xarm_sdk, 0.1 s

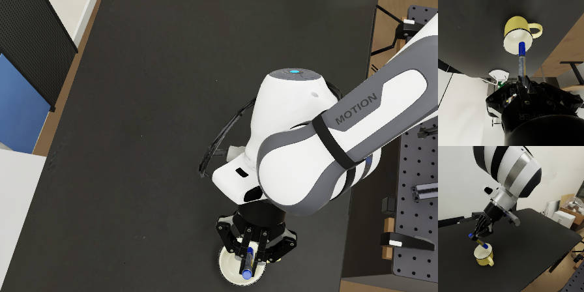R 467 344 203, 3 70 -72, -100 6 2, 16. Camera 511 386 989, 5 -30 -95, -99 -17 0
arm.set_servo_cartesian([466.9, 344.1, 203.4, 178.4, 44.1, -94.5])
arm.set_gripper_position(157)

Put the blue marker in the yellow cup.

arm.set_servo_cartesian([473.4, 362.3, 213.6, 179.8, 49.2, -90.0])
arm.set_gripper_position(2)
